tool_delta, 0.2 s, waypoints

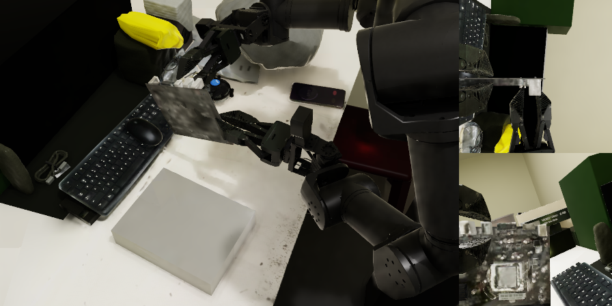R -102 682 786, -63 14 -77, 34 94 -10, 25. L -17 733 715, -87 -1 50, 50 -9 86, 9. Camera 971, 0 76 64, 100 0 0

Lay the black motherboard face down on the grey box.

R500500500500500500525 L499500500500500500491
